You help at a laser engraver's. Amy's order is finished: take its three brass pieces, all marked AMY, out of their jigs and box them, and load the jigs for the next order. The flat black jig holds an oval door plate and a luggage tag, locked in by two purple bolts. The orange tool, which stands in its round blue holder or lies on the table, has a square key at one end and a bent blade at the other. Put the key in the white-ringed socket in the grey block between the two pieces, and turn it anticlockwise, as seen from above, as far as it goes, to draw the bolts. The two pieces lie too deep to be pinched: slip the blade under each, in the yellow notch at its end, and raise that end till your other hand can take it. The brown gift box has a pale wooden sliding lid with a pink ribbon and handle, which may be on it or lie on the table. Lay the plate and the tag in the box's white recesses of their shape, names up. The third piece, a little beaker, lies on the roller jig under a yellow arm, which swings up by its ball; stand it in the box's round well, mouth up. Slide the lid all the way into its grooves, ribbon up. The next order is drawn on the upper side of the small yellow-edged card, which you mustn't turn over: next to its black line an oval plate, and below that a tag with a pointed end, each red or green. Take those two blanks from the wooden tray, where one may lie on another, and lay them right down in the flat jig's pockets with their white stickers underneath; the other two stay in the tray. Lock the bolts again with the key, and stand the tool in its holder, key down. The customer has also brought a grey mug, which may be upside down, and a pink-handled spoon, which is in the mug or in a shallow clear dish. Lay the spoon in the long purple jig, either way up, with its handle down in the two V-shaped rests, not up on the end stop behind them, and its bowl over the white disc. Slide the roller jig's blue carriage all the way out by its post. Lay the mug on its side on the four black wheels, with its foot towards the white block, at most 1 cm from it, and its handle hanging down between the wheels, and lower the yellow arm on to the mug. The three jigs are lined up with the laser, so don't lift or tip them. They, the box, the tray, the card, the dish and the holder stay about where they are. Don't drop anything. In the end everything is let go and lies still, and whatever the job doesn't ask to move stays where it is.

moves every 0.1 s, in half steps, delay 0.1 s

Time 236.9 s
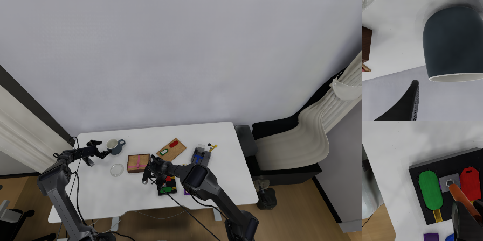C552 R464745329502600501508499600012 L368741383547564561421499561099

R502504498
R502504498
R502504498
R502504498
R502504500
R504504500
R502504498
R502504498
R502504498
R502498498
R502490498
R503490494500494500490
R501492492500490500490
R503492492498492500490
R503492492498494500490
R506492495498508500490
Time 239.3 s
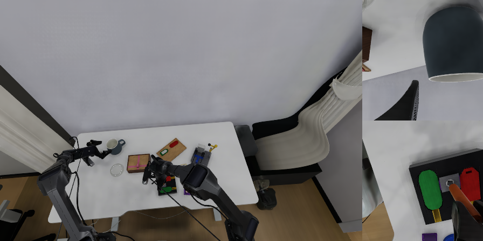C552 R464745329501600501506499600012 L368741383547564561421499561099

R500492500498510500490
R498492498498496498490
R496492498500484498490
R496490496500492500490
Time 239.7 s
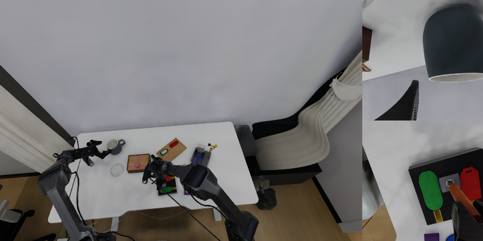C552 R464745329502600501508499600012 L368741383547564561421499561099

R496492496500504500490
R496492496500512500490
R499492494500516500490
R499492494500502500490
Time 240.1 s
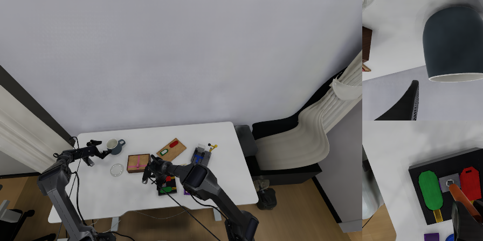C552 R464745329502600501510499599012 L368741383547564561421499561099

R501492492500488500490
R503494494500482500490
R504496494500482500490
R504500498500492500490
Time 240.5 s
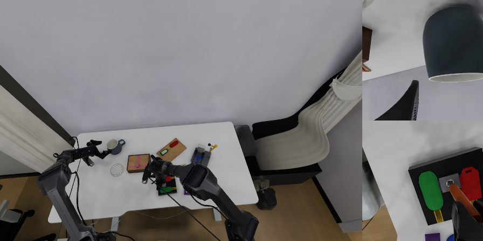C552 R464745329502600501510499600012 L368741383547564561421499561099

R504506500498500500490
R504506500
R504504498
R502504498
R502504498
R502504498
R502504498
R502504498
R502504498
R502504498
R502504498
R502504498
R502504498
R502504498
R502502498498514500490
R502500498498530502490
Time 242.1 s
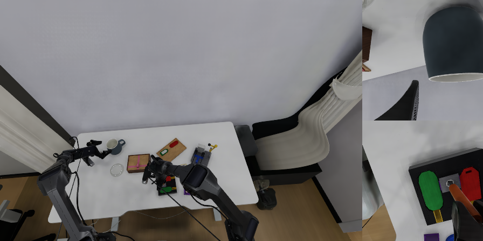C552 R464745329501600501509499600012 L368741383547564561421499561099

R502500500498540502490
R502498500496546502490
R502490500498534502490
R502494500498522502490
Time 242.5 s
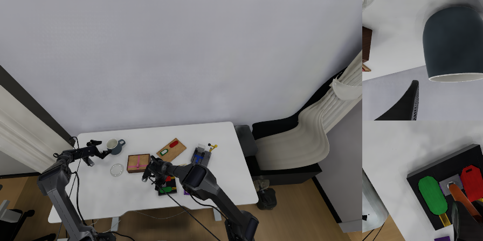C552 R464747329501600501527499596012 L368741383547564561421499561099

R504492500498512502490
R504492500498506502490
R502492500
R502492500
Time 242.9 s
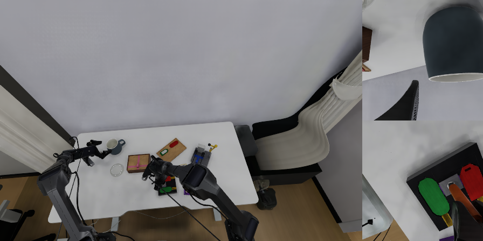C552 R464747329501600500533499595012 L368741383547564561421499561099

R502492500
R504492500
R502492500
R502494500
R502494500
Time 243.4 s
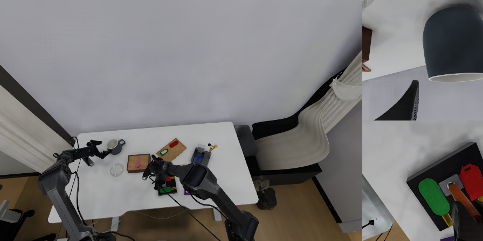C552 R464747329500600500534500594012 L368741383547564561421499561099

R502494500
R502494500
R502494500
R502494500
R502496500
R500496500
R500496500
R500496500
R498496500
R498496502
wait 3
R498500500500518500490
R498500498500536500490
R496500498500554500490
